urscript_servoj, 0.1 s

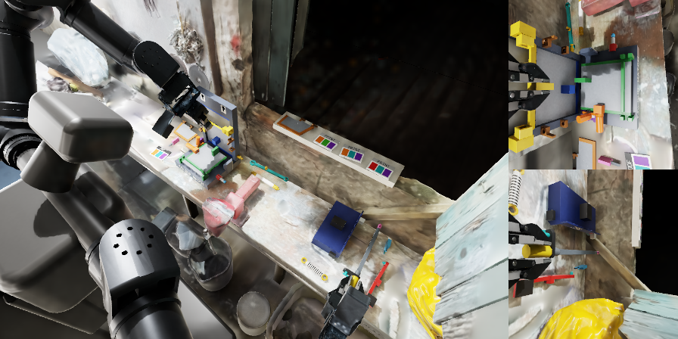R joints -68 -108 125 -110 -75 -33 -3, 352 -514 74, 93 8 -37, 8 -100 -1, 18. L joints 36 155 30 -121 -5 -7 -38, 452 134 190, 40 0 -91, 0 100 0, 10. Camera 12 -461 824, 48 41 -77, 65 -76 0
servoj([-1.1953, -1.8785, 2.1742, -1.9180, -1.3030, -0.5837, -0.0542]) # right
rq_move(212) # right
servoj([0.6204, 2.6987, 0.5209, -2.1151, -0.0858, -0.1154, -0.6625]) # left
rq_move(231) # left

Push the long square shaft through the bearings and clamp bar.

rq_move(252) # right
servoj([0.6280, 2.7041, 0.5224, -2.0954, -0.0869, -0.1279, -0.6587]) # left
rq_move(255) # left
